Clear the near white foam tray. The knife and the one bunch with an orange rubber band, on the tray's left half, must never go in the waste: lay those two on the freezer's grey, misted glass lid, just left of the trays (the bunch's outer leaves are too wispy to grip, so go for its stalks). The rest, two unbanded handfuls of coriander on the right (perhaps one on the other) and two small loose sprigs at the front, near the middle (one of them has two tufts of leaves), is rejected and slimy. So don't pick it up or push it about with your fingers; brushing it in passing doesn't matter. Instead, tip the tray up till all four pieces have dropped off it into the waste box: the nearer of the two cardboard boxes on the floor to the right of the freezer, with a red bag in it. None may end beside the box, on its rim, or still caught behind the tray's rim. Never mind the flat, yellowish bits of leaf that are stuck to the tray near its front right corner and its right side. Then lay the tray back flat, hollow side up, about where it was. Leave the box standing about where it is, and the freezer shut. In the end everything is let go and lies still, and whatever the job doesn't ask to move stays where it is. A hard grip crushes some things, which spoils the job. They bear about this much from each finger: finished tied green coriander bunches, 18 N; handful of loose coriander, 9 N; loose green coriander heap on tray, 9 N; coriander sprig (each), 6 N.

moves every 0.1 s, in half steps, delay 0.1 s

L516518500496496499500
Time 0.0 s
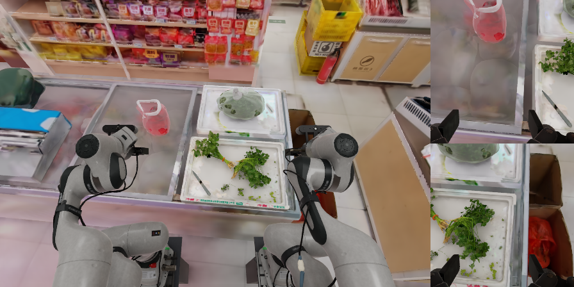C556 R591708378499589546600501500090e576659228 L412707379502587548600498499089e432658229

L533536499492492499500
L546552501490488498492
L548552503492486497492
L546554501490488496494
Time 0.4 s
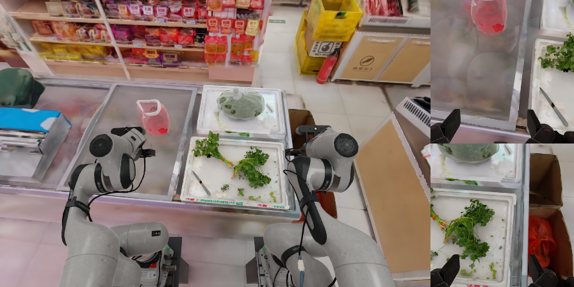C556 R591708378499589546600501500090e576659228 L419714379500590544600497506083e433656231

L548554501490488496494
L548552503490488496494
L550552504490488498495
L530532503494492499500
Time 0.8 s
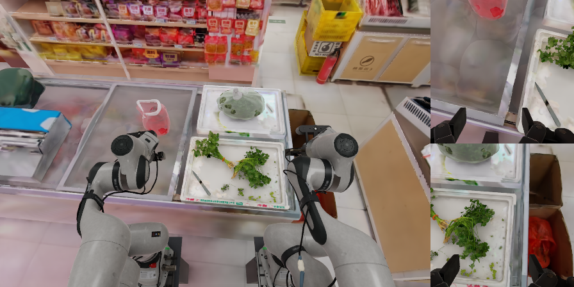C556 R591708378499589546600501500090e576659228 L428726379499593537599495515074e434652235

L530532503494492497495
L538540500492488497495
L553558500488488498500
L532534505494492499500
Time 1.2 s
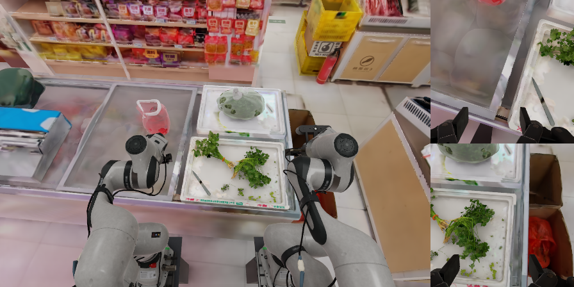C556 R591708378499589546600501500090e576659228 L436734378498595531597495522070e434648240

L528530502494492497494
L536540500492490497494
L553558500490488496500
L533534507494492497500
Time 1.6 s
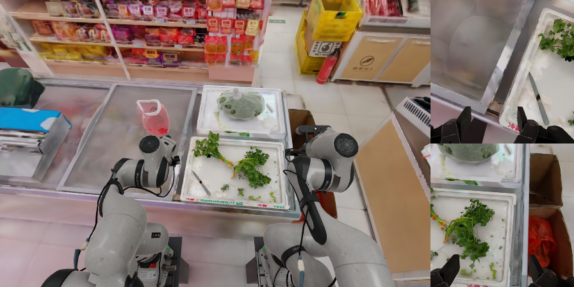C556 R591708378499589546600501500090e576659228 L443743378497597525596495529063e435643248

L530530503494492499495
L538538500492488499495
L553558500488488498500
L529534507494492497500
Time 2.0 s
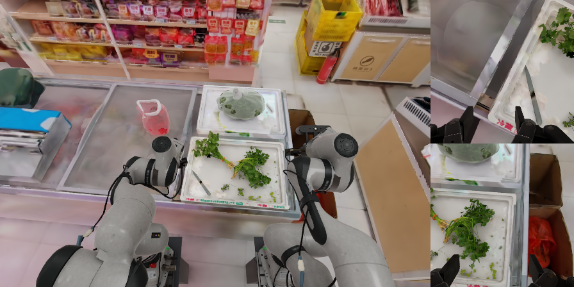C556 R591708378499589546600501500090e576659228 L451751378497598519593496536058e436638257

L526530504494492497495
L536540500492490497495
L555560498488488498500e520482578
L531536507494492497500e518488555
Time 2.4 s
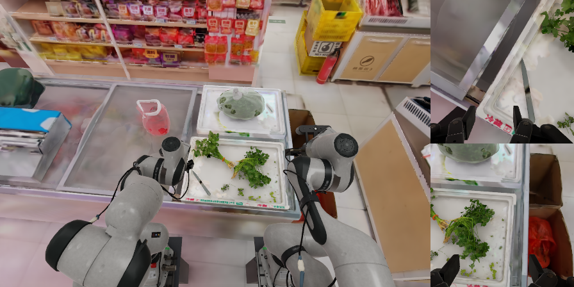C556 R591708378499589546600501500090e576659228 L459760378498599513590496543053e438634268

L525530506494492499494
L536538500492490499494
L553558498488488498500
L531534509494492497500
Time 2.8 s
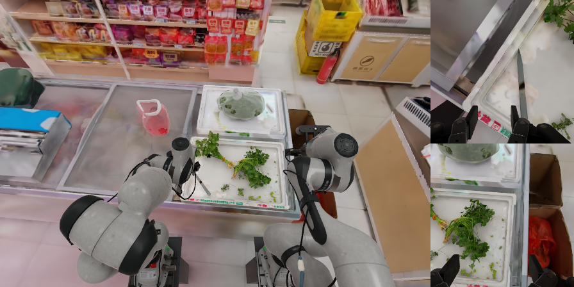C556 R591708378499589546600501500090e576659228 L466768378498600507587498549047e440632281

L523532506496494499500
L533542499496492499500
L551562500492490497500
L527540506496494497500
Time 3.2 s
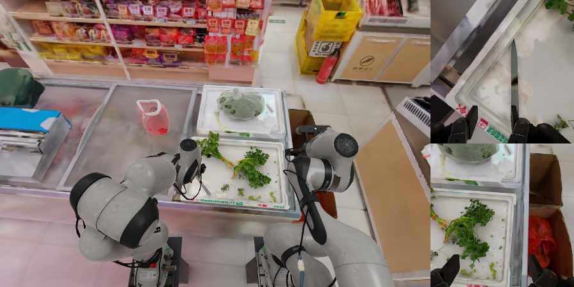C556 R591708378499589546600501500090e576659228 L473777377499600503584499555047e439631295

L517530507498498500495
L518528501500498502495
L527538498
L517534507498496498500
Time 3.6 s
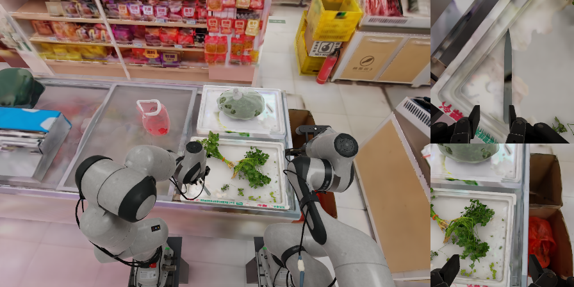C556 R591708378499589546600501500090e576659228 L478784377500600501583500556042e436633309

L511522506
L512514502
L510514500
L506514501
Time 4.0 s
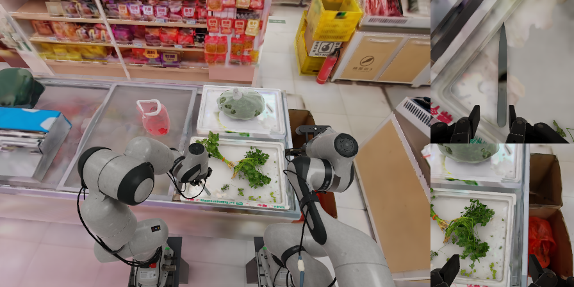C556 R591708378499589546600501500090e576659228 L481789378500600500582499558042e433635318

L508516501
L508514503
L508514501
L506510503
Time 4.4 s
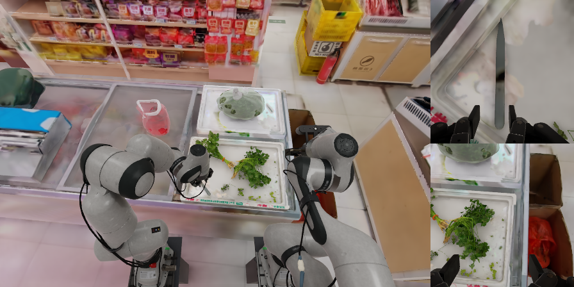C556 R591708378499589546600501500090e576659228 L482791378500600500582499558042e432637322

L504504501
hold
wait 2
L500506502
L499512504
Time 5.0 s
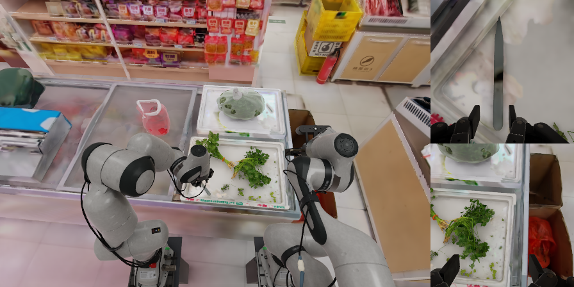C556 R591708378499589546600501500090e576659228 L482792378500600500582499558042e432638324

L499514504
L501514504
L499514504
L501512504
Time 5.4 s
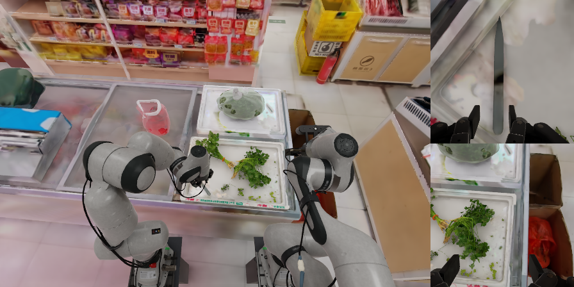C556 R591708378499589546600501500090e576659228 L482795379500600500582499558042e431639327

L501514504
L499514506498500500500
L500514502
L499514504
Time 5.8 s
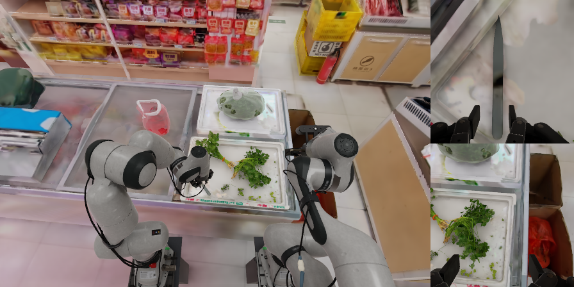C556 R591708378499589546600501500090e576659228 L482797379500600500582500558042e431640329

L499514504
L501512504
L501514504
L501514506
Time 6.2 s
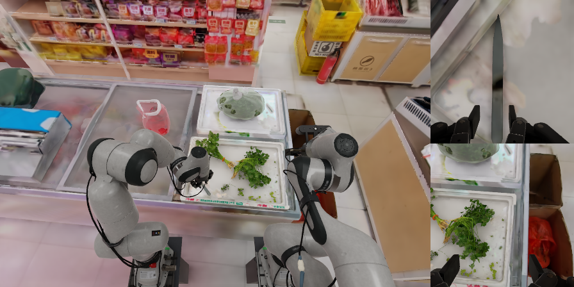C556 R591708378499589546600501500090e576659228 L482800379500600499582500558042e431642332

L501514504
L501514504
L499514504500502500500
L499512504
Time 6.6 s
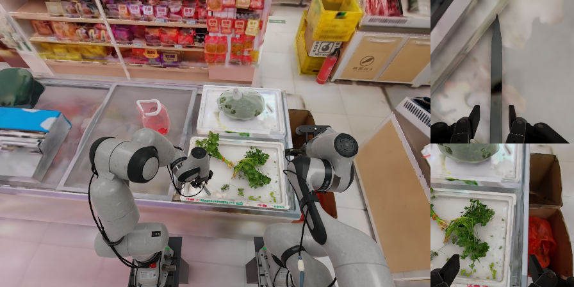C556 R591708378499589546600501500090e576659228 L482802380500600499582500557042e432643335

L502512502
L502512502
L502512500
L502512500
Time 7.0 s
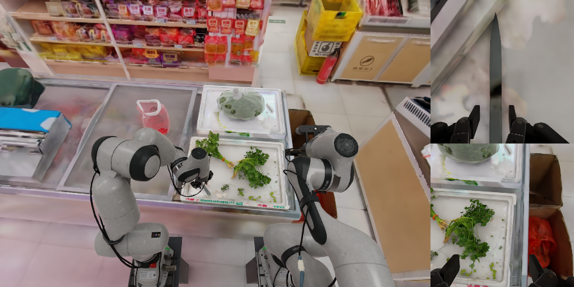C556 R591708378499589546600501500090e576659228 L482804380500600499582500557042e432645336

L500508502
L500508502
L502508502
L502508502
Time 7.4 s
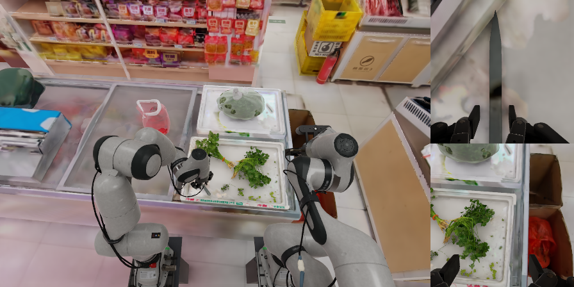C556 R591708378499589546600501500090e576659228 L482805380500600499582500557042e433646338

L502508502
L500506502
L500508500
L500500500
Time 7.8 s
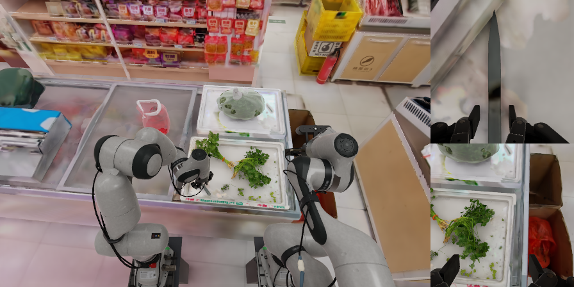C556 R591708378499589546600501500090e576659228 L482806380500600500582500557042e433646338

hold
hold
hold
L500496500
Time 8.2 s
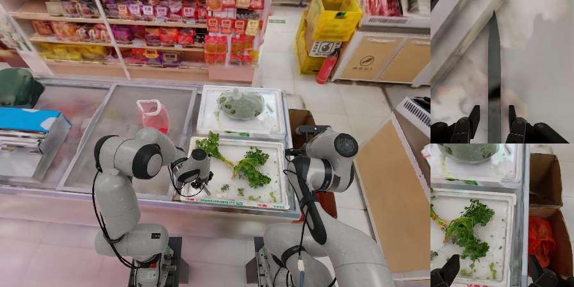C556 R591708378499589546600501500090e576659228 L482806381500600500582500557042e433646338

L500494500
L500494500500500500460
L498496500500500500460
L498500498500500500462
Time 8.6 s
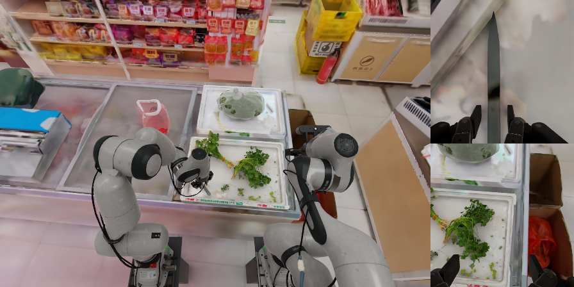C556 R591708378499589546600501500090e576659228 L482805381500600499582500557033e433646338

L498500500500500500471
L500500500500500500481
L500500500500500500482
L500500500500500500482
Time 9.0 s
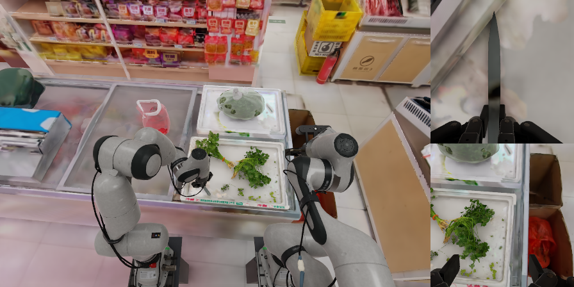C556 R591708378499589546600501500090e576659228 L482805381500600499582500557018e432645337

L500500500500500500482
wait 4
L500482500
L500464500
L496428499
L494406497
L465406503500510502490
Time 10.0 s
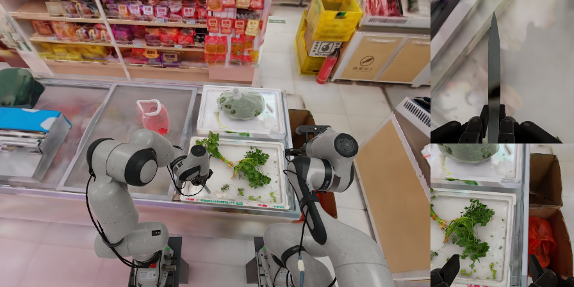C556 R591708378499589546600501500090e576659228 L482796381501600500582500557018e432640329

L438420511500520500490
L425460517498522498490
L429490515498520498490
L437504515498520500490
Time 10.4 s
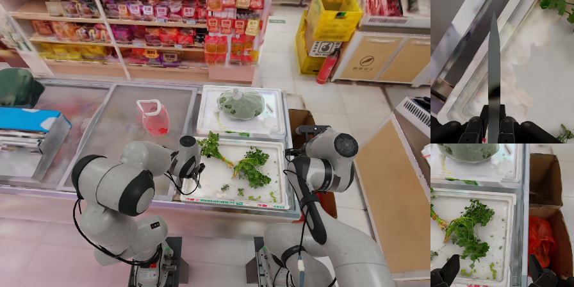C556 R591708378499589546600501500090e576659228 L469782384500600500589500546018e434633310

L461502514500512498490
L459498514500512500490
L450500512502518500490
L424500519502520500490
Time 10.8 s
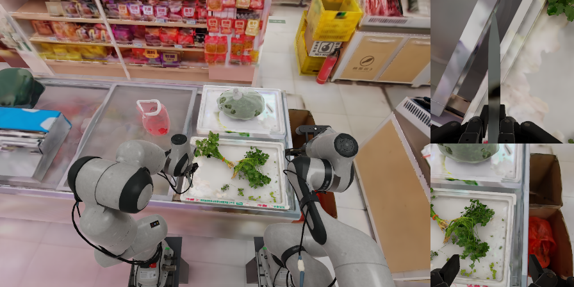C556 R591708378499589546600501500090e576659228 L460783386500600499594500535018e432633310

L454502511500512500490
L464500511500512500490
L453498515500518500490
L422500520500520500490
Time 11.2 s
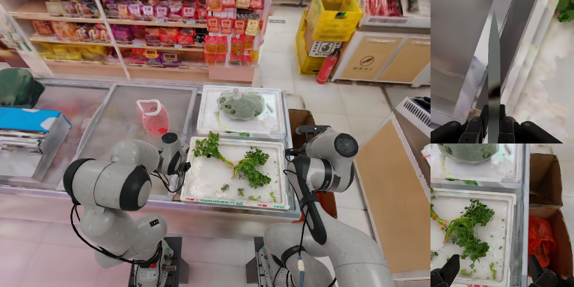C556 R591708378499589546600501500090e576659228 L449783389500600500597500524018e431633310

L451500513500512500490
L464502513500512500490
L453500517500520500490
L424502521500520500490
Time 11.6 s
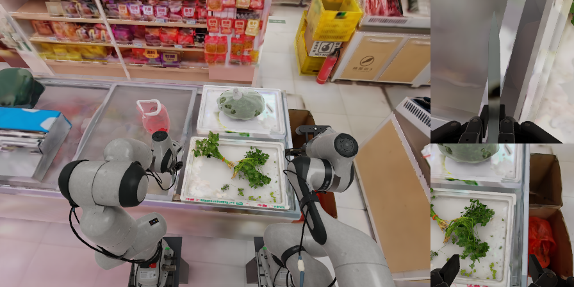C556 R591708378499589546600501500090e576659228 L438783391500600500599500512018e428633311

L453504513498512498490
L466512513500512500490
L455520515500518500490
L434528520500518500490
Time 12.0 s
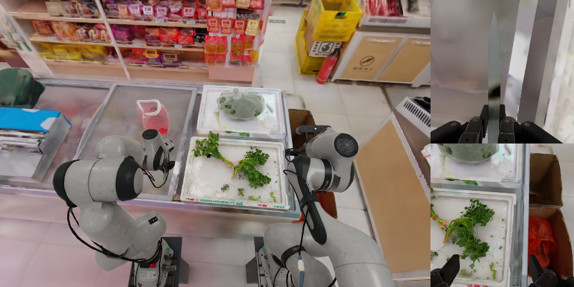C556 R591708378499589546600501500090e576659228 L427784394500600500600500501018e423634314

L449548516500512498490
L474556512500508500490
L485556508500506500490
L489544508
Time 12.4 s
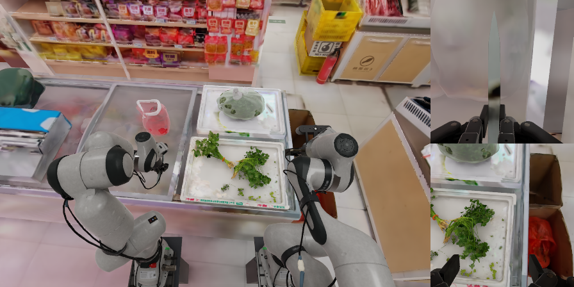C556 R591708378499589546600501500090e576659228 L418793396501600499600499492018e414638323

L495534507
L502530502
L499524504
L497520504
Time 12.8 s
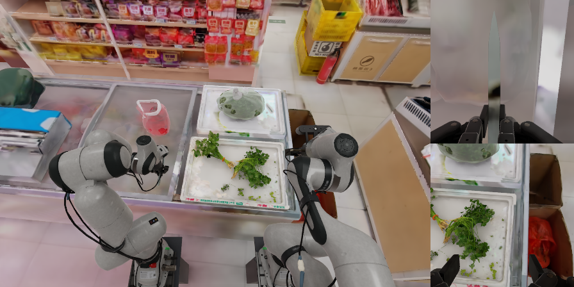C556 R591708378499589546600501500090e576659228 L417800396501600499600499491018e410642329

L499516504
L502516502
L499516504
L500516502
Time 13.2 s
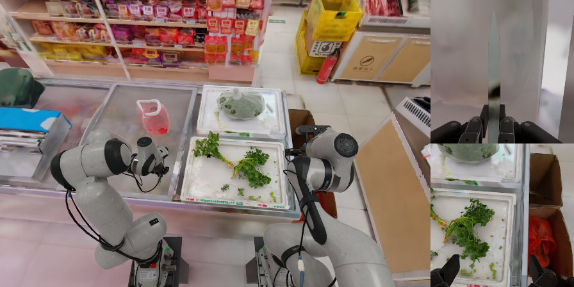C556 R591708378499589546600501500090e576659228 L417803397501600499600499491018e409643332

L499514504
L500508502
L497502504
L500502502
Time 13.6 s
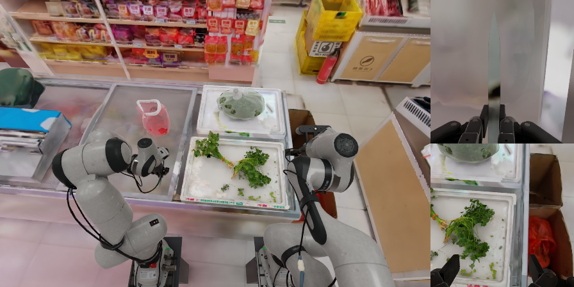C556 R591708378499589546600501500090e576659228 L417805397501600500600499491018e408645334

Le510500504
hold
hold
hold
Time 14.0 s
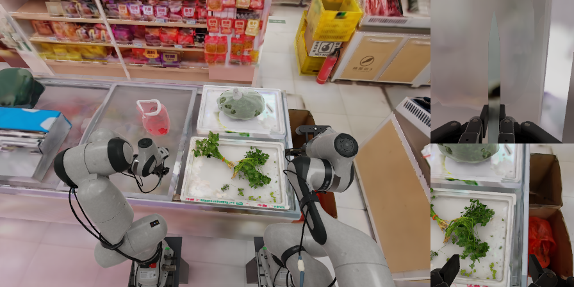C556 R591708378499589546600501500090e576659228 L417806397501600500600499491018e409645334

hold
hold
hold
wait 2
L500500500500500500529
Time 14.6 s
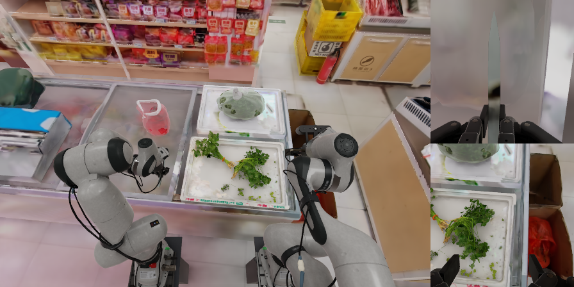C556 R591708378499589546600501500090e576659228 L417806397501600500600499491018e409645334

L500500500500500500529
L500500500500500500529
L500500500500500500520
L500500500500500500511
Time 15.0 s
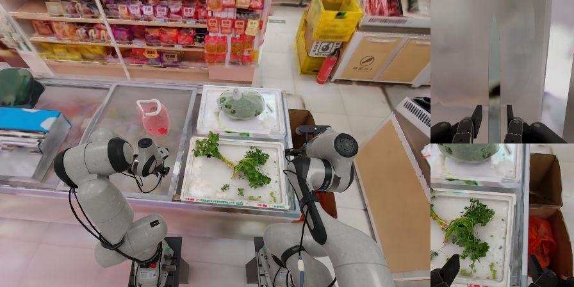C556 R591708378499589546600501500090e576659228 L417806397500600500600500491040e409645334

hold
hold
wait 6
L498482498
L499464496
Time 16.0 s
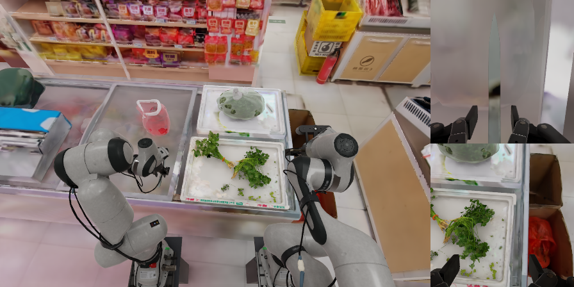C556 R591708378499589546600501500090e576659228 L417805397500600500600499491047e410644333

L499424492
L502402488
L528398490500492500500
L554410494498486500500
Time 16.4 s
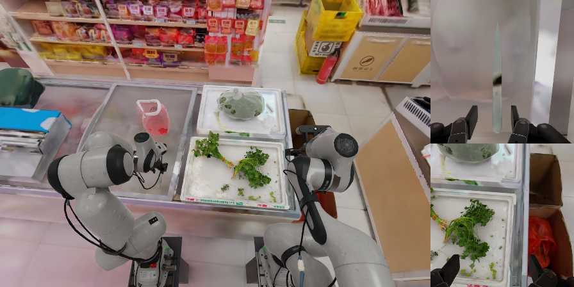C556 R591708378499589546600501500090e576659228 L417790396500600501600500493047e416637321

L576452504498484500500
L571480511498480500500
L569500513500480498500
L541500510500488500500
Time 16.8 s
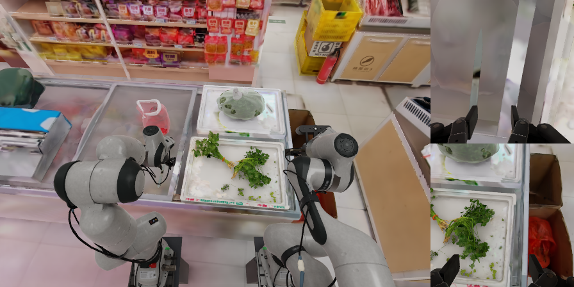C556 R591708378499589546600501500090e576659228 L432780397500600500600500505047e426633312

L543498509500488500500
L553500510498484502500
L575500514500482500500
L547498511500488502500
